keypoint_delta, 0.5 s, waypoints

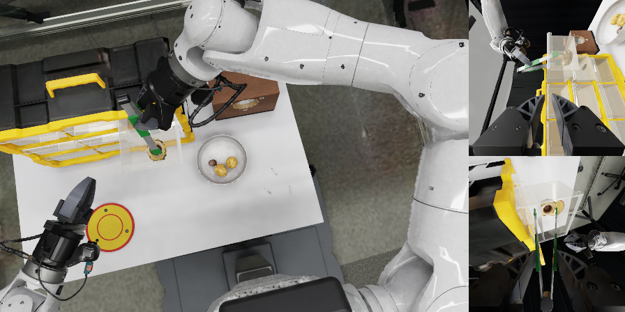R -180 668 212, -64 71 -30, 10 -30 -95, 34. L -286 734 92, 39 0 92, 0 100 0, 22. Camera 1025, 0 98 20, 100 0 0

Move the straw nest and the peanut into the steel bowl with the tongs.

R501436495499496494497500506 L499499500501496499501505499
